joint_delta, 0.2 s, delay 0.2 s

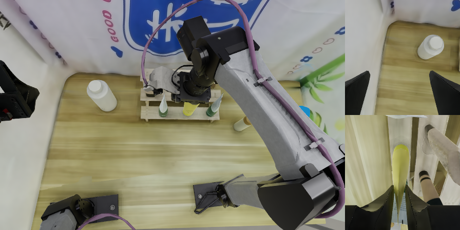R joints 18 94 86 -76 -10 -65, 285 -136 172, 5 20 -98, 99 -11 3, 16. L joints 15 58 76 -52 14 9, 275 271 315, 83 -1 -55, -1 -100 1, 87. Camera 85 -20 663, 31 -9 -95, -11 -99 6

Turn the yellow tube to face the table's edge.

R499514500499493494484
